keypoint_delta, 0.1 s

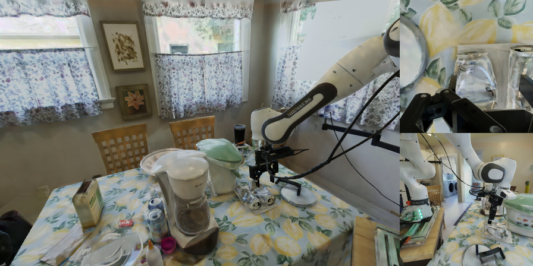R 268 528 657, 6 98 -20, -94 -2 -35, 78. Camera 639, -2 36 93, 100 6 0

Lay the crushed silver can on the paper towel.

R486428482500503530492507525
